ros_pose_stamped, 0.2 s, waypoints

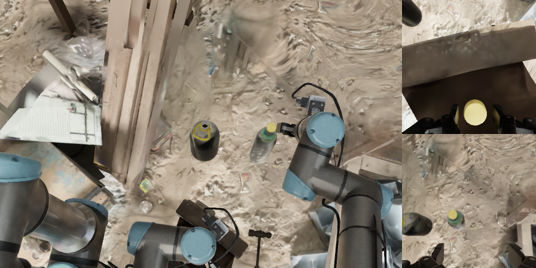R 638 -80 565, 30 7 -95, 26 -97 1, 87. L 224 34 448, 0 1 -100, -35 -94 -1, 51. Camera 156 -6 1675, 30 15 -94, 45 -89 0
right_pose: {position: {x: 0.6379, y: -0.0800, z: 0.5653}, orientation: {x: -0.979, y: -0.128, z: -0.155, w: 0.018}}
right_gripper: {position: 0.0871}
left_pose: {position: {x: 0.2243, y: 0.0344, z: 0.4485}, orientation: {x: -0.984, y: 0.176, z: 0.000, w: 0.003}}
left_gripper: {position: 0.0510}

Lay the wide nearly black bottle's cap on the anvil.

right_pose: {position: {x: 0.6378, y: -0.0801, z: 0.5651}, orientation: {x: -0.979, y: -0.128, z: -0.155, w: 0.018}}
right_gripper: {position: 0.0876}
left_pose: {position: {x: 0.2243, y: 0.0334, z: 0.5087}, orientation: {x: -0.984, y: 0.176, z: -0.001, w: -0.001}}
left_gripper: {position: 0.0516}
